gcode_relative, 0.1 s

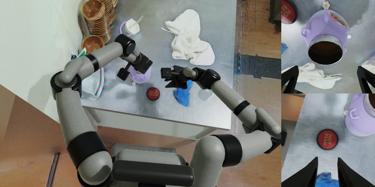R 410 -66 148, -9 57 -82, 99 15 -1, 29. L 487 77 178, 22 -13 -97, 53 85 1, 89. Camera -1 30 1224, 31 2 -95, 9 -100 1

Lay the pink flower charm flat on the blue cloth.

T1 G91 G1 X0.0 Y0.0 Z0.0 A0.0 B0.0 C0.0 S28.3
T2 G91 G1 X0.4 Y0.0 Z0.0 A0.0 B0.0 C0.0 S90.0
